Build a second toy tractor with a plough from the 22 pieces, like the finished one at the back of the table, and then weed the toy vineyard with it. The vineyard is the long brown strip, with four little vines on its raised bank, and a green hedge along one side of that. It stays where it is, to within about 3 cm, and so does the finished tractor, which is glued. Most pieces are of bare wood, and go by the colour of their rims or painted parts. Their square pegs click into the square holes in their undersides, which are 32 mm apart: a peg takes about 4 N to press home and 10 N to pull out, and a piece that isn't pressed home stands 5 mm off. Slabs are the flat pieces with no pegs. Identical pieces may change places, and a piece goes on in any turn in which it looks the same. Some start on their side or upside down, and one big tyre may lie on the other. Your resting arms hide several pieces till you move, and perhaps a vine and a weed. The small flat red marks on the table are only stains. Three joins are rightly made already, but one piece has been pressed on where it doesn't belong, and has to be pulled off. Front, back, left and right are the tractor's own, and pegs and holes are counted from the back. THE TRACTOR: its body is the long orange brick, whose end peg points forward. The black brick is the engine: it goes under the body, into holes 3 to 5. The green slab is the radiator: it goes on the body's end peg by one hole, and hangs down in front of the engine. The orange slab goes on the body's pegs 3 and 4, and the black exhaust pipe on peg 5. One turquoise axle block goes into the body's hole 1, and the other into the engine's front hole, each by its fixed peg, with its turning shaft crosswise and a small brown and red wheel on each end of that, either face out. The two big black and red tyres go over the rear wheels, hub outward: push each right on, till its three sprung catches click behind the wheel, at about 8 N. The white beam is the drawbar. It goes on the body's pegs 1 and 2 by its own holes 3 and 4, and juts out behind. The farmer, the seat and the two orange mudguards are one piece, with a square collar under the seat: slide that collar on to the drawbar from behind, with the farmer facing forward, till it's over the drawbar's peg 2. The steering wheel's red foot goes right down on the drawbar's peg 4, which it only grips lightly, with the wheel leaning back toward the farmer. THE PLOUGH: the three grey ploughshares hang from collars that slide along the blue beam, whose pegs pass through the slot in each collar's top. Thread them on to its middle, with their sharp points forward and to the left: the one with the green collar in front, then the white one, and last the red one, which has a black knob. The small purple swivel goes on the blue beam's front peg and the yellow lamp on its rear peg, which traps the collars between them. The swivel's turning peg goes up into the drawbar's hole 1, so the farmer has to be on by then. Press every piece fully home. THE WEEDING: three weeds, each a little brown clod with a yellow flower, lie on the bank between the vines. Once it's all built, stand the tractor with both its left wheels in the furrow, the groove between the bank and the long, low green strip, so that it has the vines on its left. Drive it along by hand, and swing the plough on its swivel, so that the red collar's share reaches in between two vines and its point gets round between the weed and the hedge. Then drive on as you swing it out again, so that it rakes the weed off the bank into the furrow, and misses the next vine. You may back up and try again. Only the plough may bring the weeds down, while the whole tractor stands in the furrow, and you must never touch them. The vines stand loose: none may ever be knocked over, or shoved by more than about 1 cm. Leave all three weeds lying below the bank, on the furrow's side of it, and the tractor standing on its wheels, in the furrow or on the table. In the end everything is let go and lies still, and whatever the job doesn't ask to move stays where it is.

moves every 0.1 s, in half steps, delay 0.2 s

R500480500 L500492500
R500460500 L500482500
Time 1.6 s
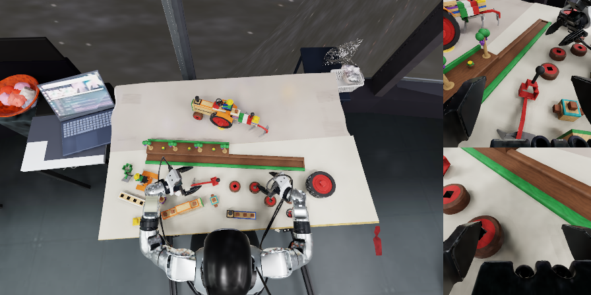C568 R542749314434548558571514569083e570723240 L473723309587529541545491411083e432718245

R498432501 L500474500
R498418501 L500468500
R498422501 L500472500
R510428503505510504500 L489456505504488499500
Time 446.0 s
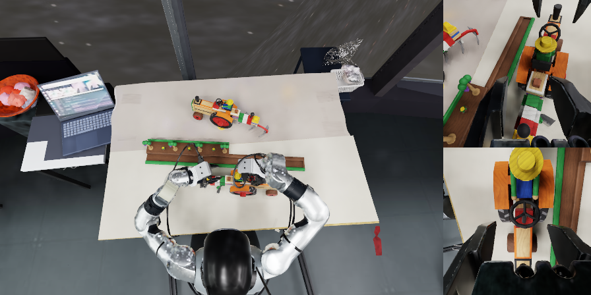C568 R526711305472596500509502600053e565667270 L497706309583546530530508405040e433699264

R523508501e508492487 L501488514505462479500
R522512499502498496500e506492488 L498494514503462480500e507534490
R518514497 L492500513500460483500e509532489
R516516498499498496500 L490504510497460482500
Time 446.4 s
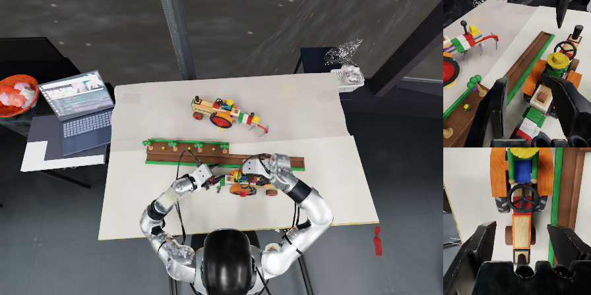C568 R530712305474597502509500600053e567666268 L498705312578536550552505415040e435707262

R514516499 L487508507495460484500
R516518498 L482512506493460487500
R517518500 L478516501491460491500
R517518500 L476522495490460493500
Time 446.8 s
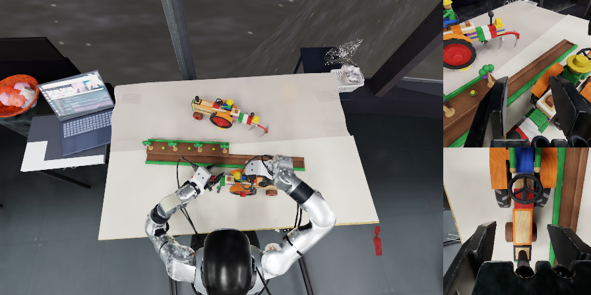C568 R533714305475597501509501600053e568666266 L495709314566533568572498431040e437713260

R516520501502498496500 L475526486489462495500
R516522501 L476528480488462497500
R514524499 L481526474487466499500
R513524501 L486524471488472501500
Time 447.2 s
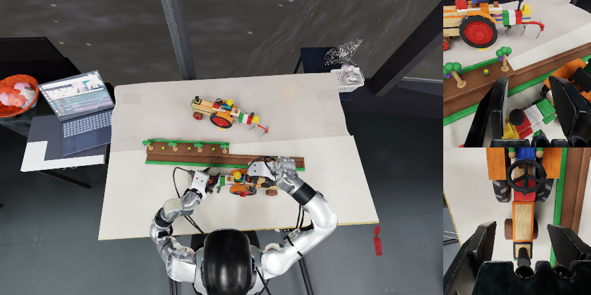C568 R535716304476597502509500600053e570667265 L490714313547537580587493452040e439718258

R510520500 L489520471490476503500
R507514500 L495512479493486500500
R507512500 L499508481496492501500e488492497
R506512501 L498506480497492502500e483486497
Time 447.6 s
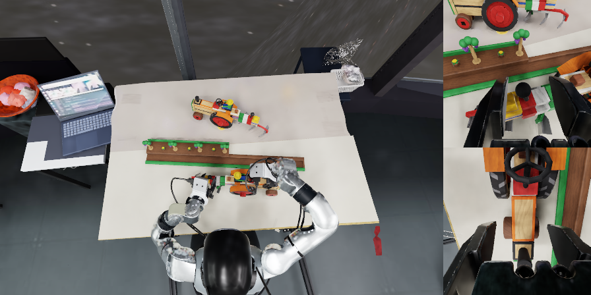C568 R537720304476597502508500600053e571669265 L486718309531543585595494469040e440720256

R506514501 L498506480497492502500
R506512501500500497500 L503504480496494501500
R506512501 L500502483496494501500
R507512500 L499502481497494502500e485480503
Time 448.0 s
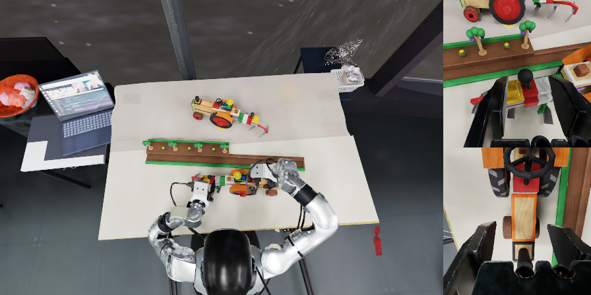C568 R538721304476597502508500600053e571669264 L484720306524546585597497474040e438718255

R507512500 L498502484498494501500e481476504
R504508499 L502500489
R503506500 L506498495
R502504499 L503496500
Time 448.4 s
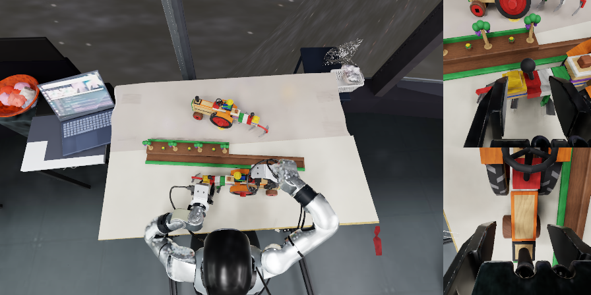C568 R539722304477597502509500600053e572670264 L483721303520548585597500477040e436716256

R503504500 L503496500
R503504500 L503496500
L503496500
hold
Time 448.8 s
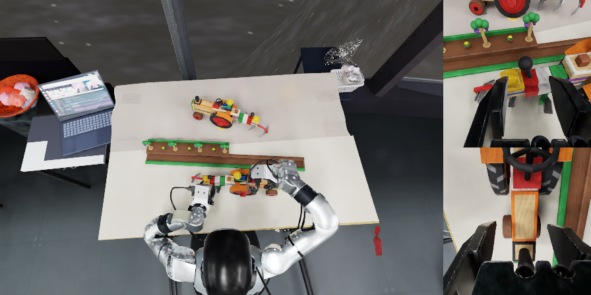C568 R539723304477597502508500600053e572670264 L484721303520548585598499478040e436716256

hold
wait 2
R494520502 L502506513505500496500
R490536503 L503510525509500496500
R490532500 L499510526509498496500
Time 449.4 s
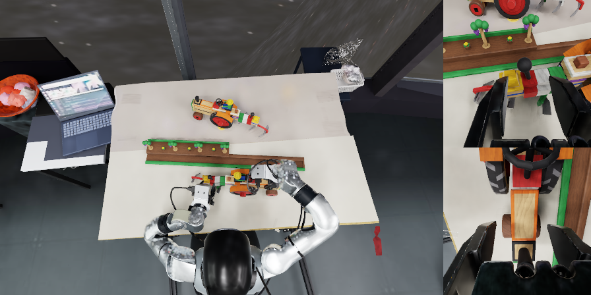C568 R539723304478597502508500600053e572670264 L484720303520547586598498478040e436716256

R490526500 L496506522509498499500
R492524499 L497506520508498497500
R492526499 L499508518506498498500
R492520499 L497508517506498498500
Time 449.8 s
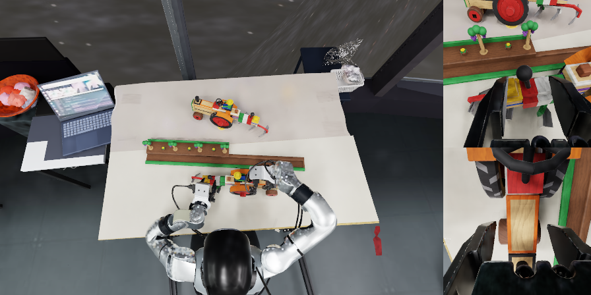C568 R538729305478598503508499600053e571672266 L485722307522542588597496478040e437719254

R493512497 L497506510
R494510499 L499508508
R493514497 L499506508502500499500
R493516497 L500508510503500498500
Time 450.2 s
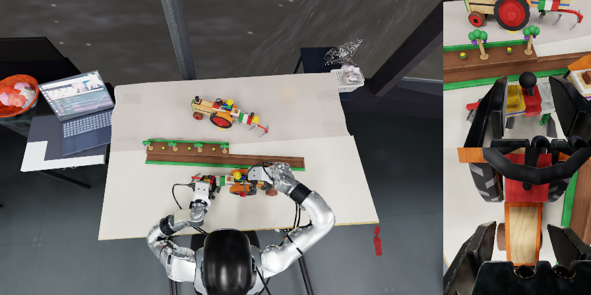C568 R537732305478598503508499600053e571674267 L485723309522539590597496478040e437720252

R494516499 L498508511
R494510499 L499506508
R497504500497500500464 L498504504500500500467
R499500498497502500464 L500504500500500500467
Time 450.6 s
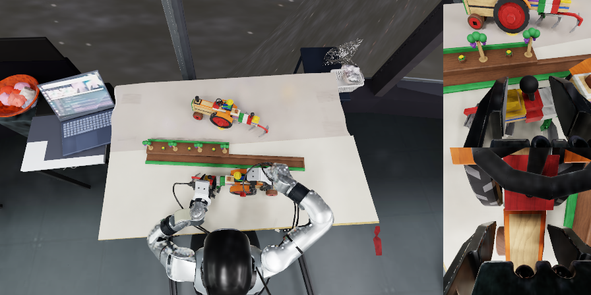C568 R537735305478598503508499600053e570675268 L485723311522537590597495478040e438721252

R499500498500502500477 L500504500500500500481
R500498500500502500487 L497504500500500500491
R500498500500500500487 L499504498500500500491
R500498500500500500487 L497504500500500500491
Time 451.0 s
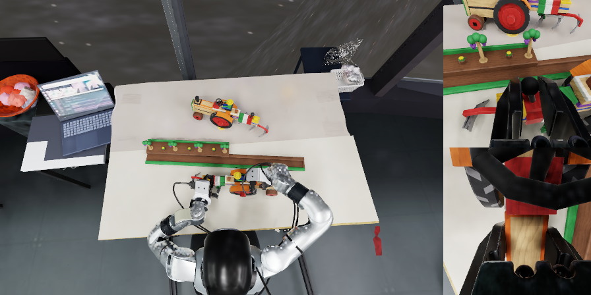C568 R536736305478598502508500600031e570675268 L485723311522536590597495478017e438721251

hold
hold
hold
hold
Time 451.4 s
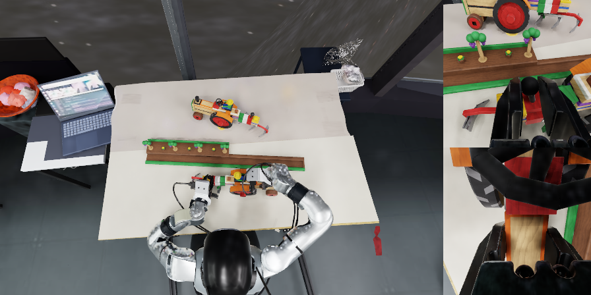C568 R536736305478598502508500600031e570675268 L485724311523536590597495477017e438721251

R500494503 L500494500
R498488504 L500488500
R497478507503500500490 L500480503
R497470510 L500474503
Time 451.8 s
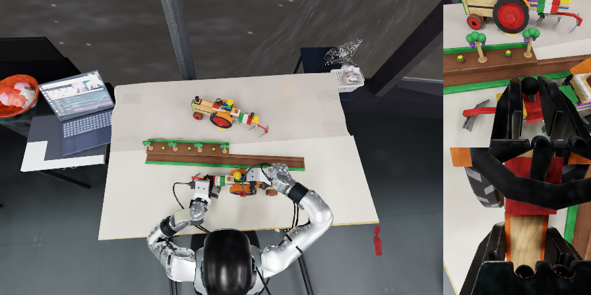C568 R536735305479598502508500600031e570675268 L485724311523536590597495477017e438721251

R495468521 L497472512502498499490
R494470529 L495472521
R491476549505498504490 L492478540502494499490
R490478564507498503490 L490482551502494499490
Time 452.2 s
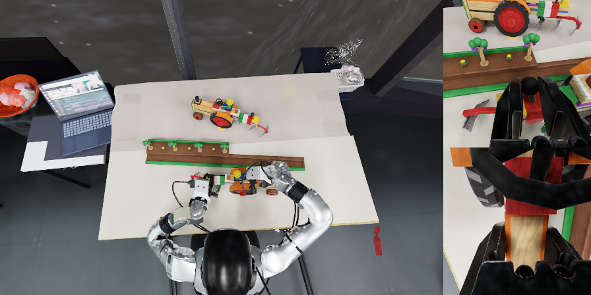C568 R536732306479598501508501600031e569674269 L485720312522537590597496478017e438719254

R489484570507498503490 L490490557502494499490
R491488563 L492494553502494499490
R496490555 L493496545
R500490537 L497496530
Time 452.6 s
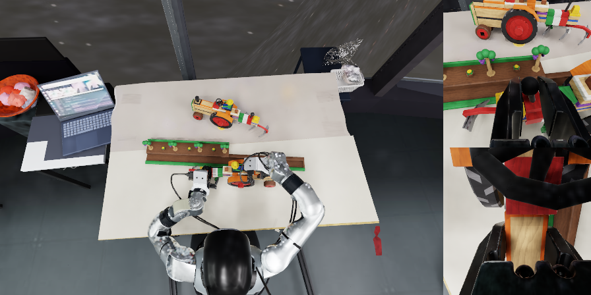C568 R534731315478598501507500600031e564675274 L483718320519536591598496481017e439717258

R498490531 L498496524
R498492528 L498496521502498499490
R497492530 L498498521
R499492526 L500496520
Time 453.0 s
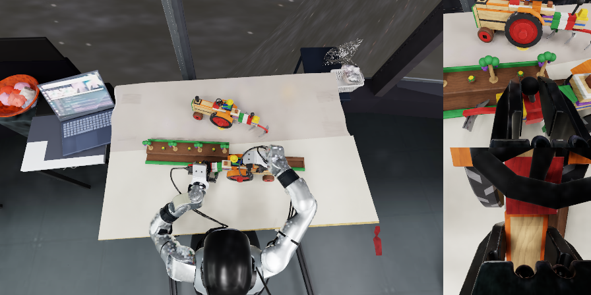C568 R533731321478598501507500600031e559677277 L482719325517537591598496483017e440716260

R499490523 L500496517
R499492523 L500498517503498500490
R499494523 L502498516
R500494520504498502490 L501498514
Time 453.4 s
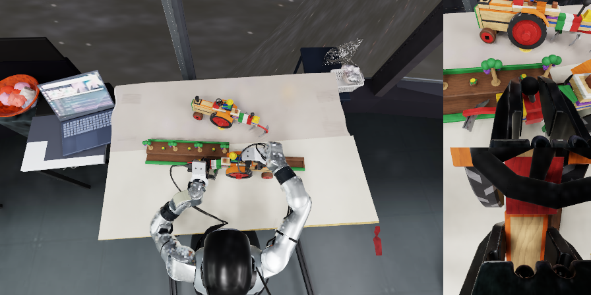C568 R532732324478598501507500600031e556678279 L481719328516537592599496484017e440716261

R501492514 L501496509
R501488512 L502494506
R501488509 L504492505
R500488507 L501492504
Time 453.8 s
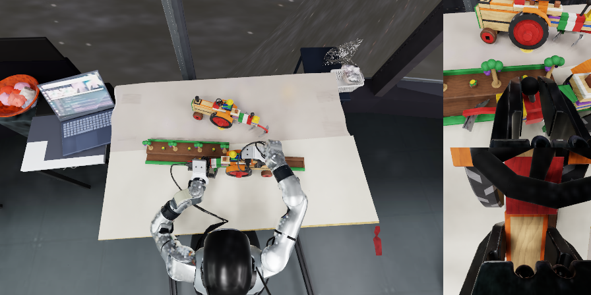C568 R532733326478597501506500600031e554680280 L481720330516536592599496484017e441716261

R500488507 L502492503
R500488507 L502492503
R499488506 L501494504
R499490506 L501496502
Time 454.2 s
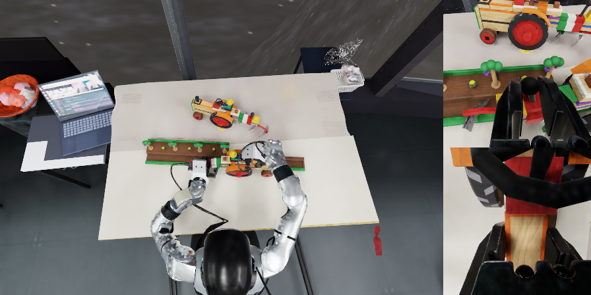C568 R532733326478597501506500600031e554680280 L481720330516536592599496484017e441716261

R498492504
R498494501
R498496501
hold
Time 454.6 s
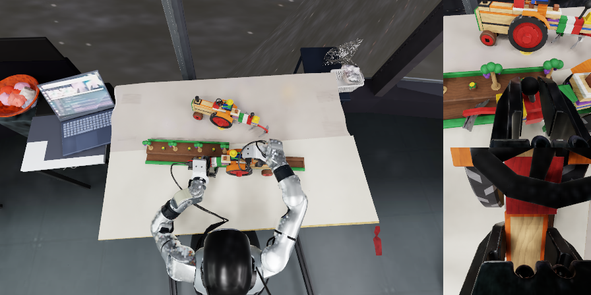C568 R532732326477597502506499600031e554679280 L481719330516535592599496484017e441716262

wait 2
R497500502 L498508501
R496502505 L498516504496502498490
R497508507 L500522503
R498512504 L500526500
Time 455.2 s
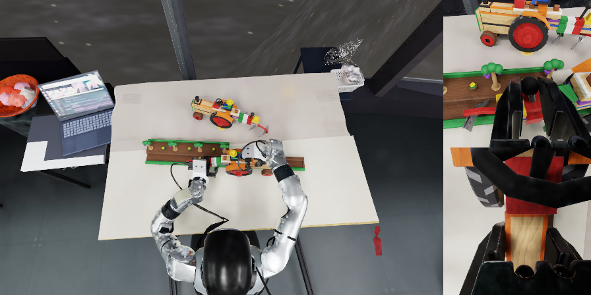C568 R532731327477597502506499600031e554679280 L481719331516535592599496485017e441716262

R500518500 L500524497
R503520498499502498490 L500522497
R500518497 L500516497
R502518496 L499514498
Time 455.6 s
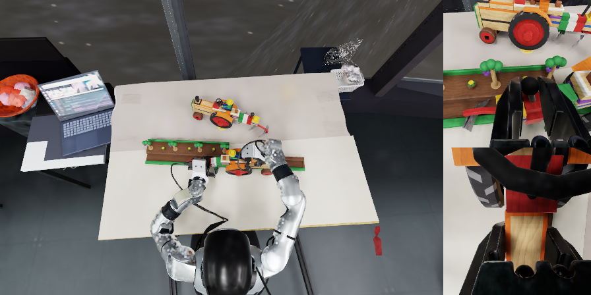C568 R532733327477597503506499600031e553680281 L481722331516536592599495484017e441717261

R504522495496502498490 L502514499
R504520495 L502512499
R504514495 L502506499
R504510495 L502504499
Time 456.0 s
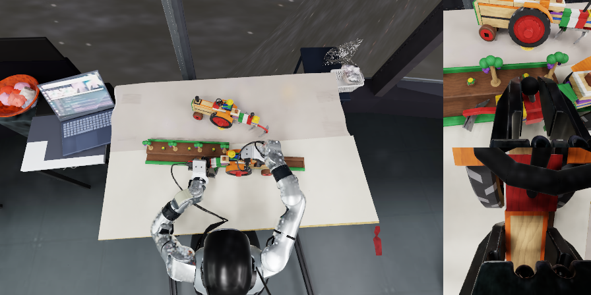C568 R532734327478597503506499600031e553681281 L481724331516536592599496484017e441717260

R505512494 L502504499
R505512494 L502504499
R504510495 L502504499
R504510495
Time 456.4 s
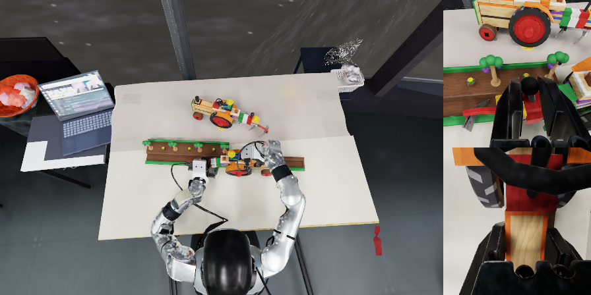C568 R532735327478597503507499600031e553681281 L481724331516536592599495484017e441717260

R504510495
R504508495
R505508496
R503508498
R503508498
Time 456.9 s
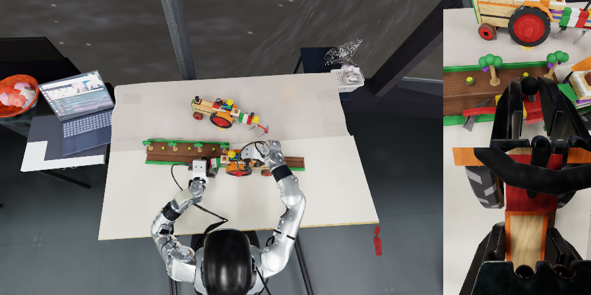C568 R532735327478597503507499600031e553681281 L481724331517537592599495484017e441717260

R503508498
R502506496
R500502497500500500517
R497500500500500500517
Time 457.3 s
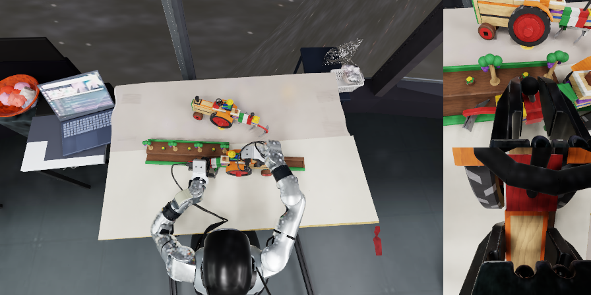C568 R532735327477597503506499600031e553681281 L481724331517537592599495484017e441717260

R496496501501498502512
R495492504
R501472504
R505452504
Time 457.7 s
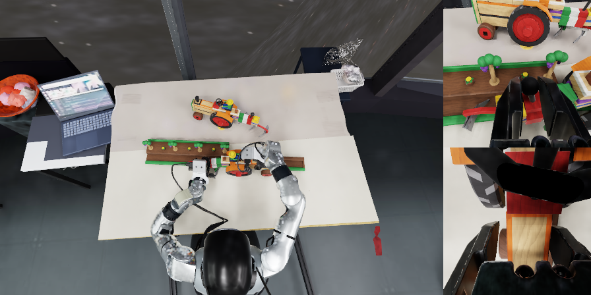C568 R532736326478598502507500600047e553681281 L481724331517537591599495484017e441718260

R504422502504498505500
R501408502503496508500
R482414496502492523508
R464428491501490536508
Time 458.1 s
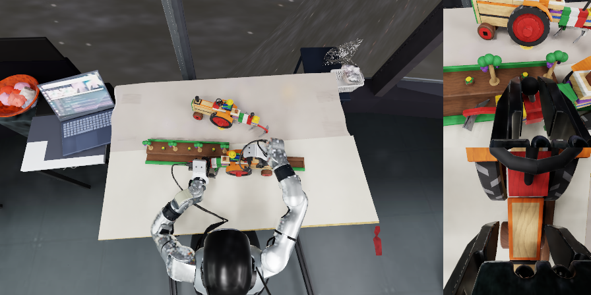C568 R534728326477597502507500600047e554678280 L481724331517537591599495484017e441718260

R459438488501490546500
R459444485501490549500
R471452481500492552500
R480458480500494552500
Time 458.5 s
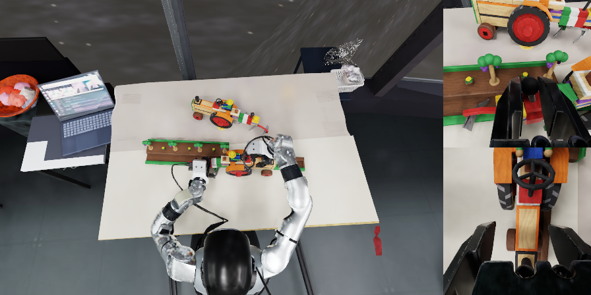C568 R530718325460591500504502600054e557675278 L481724331517537591599495484017e441718260

R488460479502498550500
R493460480505500551500
R508462480506504550500
R515464479508506549500
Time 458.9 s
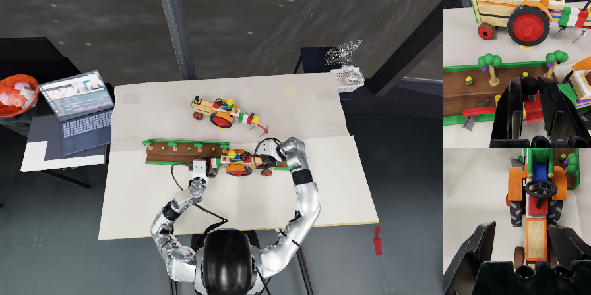C568 R530713321436577499505505600054e564678274 L481725331517537591599495484017e441718260

R526464478510512547500
R534464478511516546500
R546466474515520541500
R550466474517522534500
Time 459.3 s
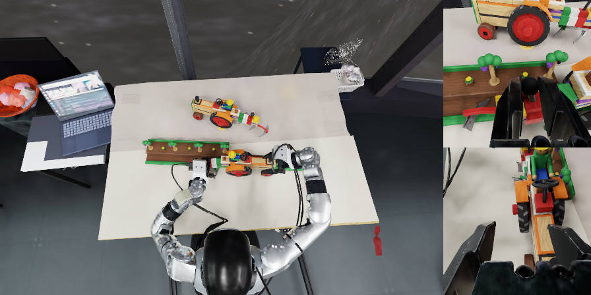C568 R537710317419558507513507599054e572681267 L481725331517537591599495484017e441718260

R533468481516516525500
R533474481516516518500
R545482477517522513500
R550484476517524510500
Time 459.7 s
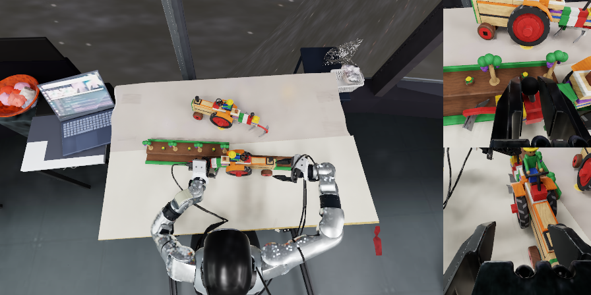C568 R546709312413543522526505596054e580682256 L481725331517537591599495484017e441718260

R543494481524520505500
R545512484524518500500
R548518485525518497500
R537518490525512497500
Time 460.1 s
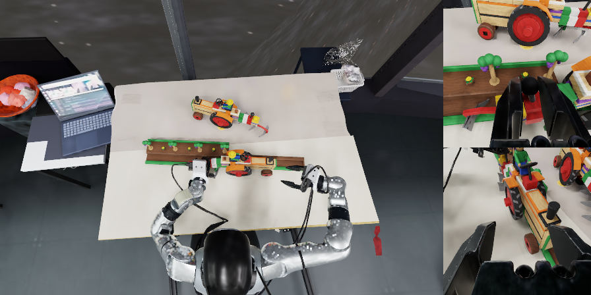C568 R556710308416539537540499592054e582680248 L481725331517537591599495484017e441718260

R530516493524506495500
R525516497521504495500
R520512498516504495500
R519508499514504495500
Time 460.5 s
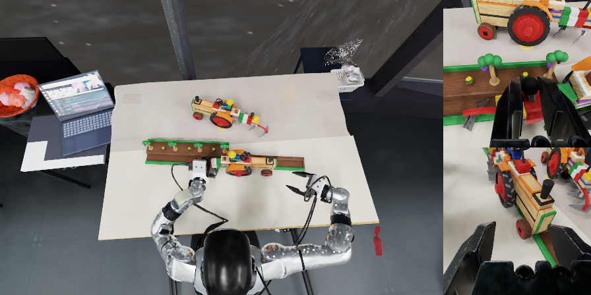C568 R562716305419537546546489588054e583682245 L481725331517537591599495484017e441718260

R517506500512504496500
R514506499510504497500
R514504499510504497500
R514504499510504497500
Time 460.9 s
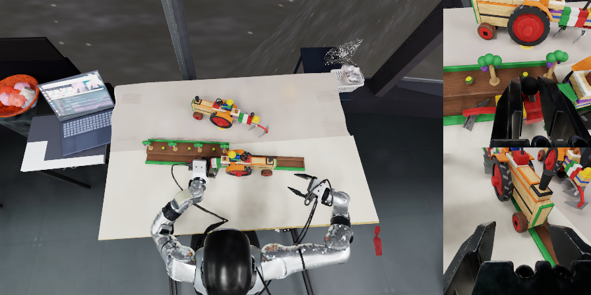C568 R565719304421536549546483587054e583684246 L481725331517537591599495484017e441718260

R514504499508504497500
R512500499506502498500
R508496501
R507494503
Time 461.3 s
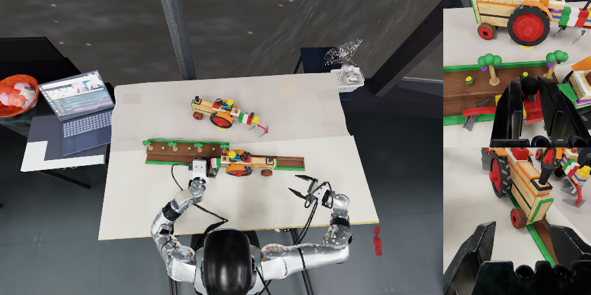C568 R566721304422535551547479586054e584686246 L481725331517537591599495484017e441718260

R507494503
R506494501
R504492502
R504494502
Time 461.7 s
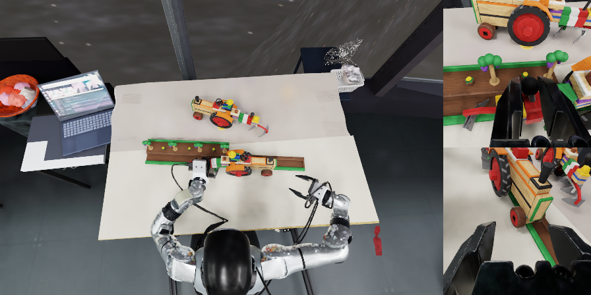C568 R566722304422535551547479586054e584687246 L481725331517537591599495484017e441718260

R503494500
R501496502
hold
hold
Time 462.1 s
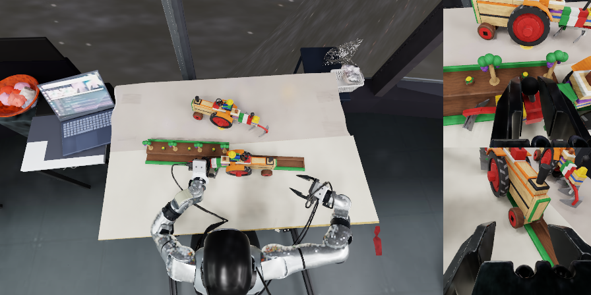C568 R567721304422534552547478585054e584686246 L481725331517537591599495484017e441717260

hold
L494494502500500503490
L488490504498498504490
L467490506
L451490508
L436494507
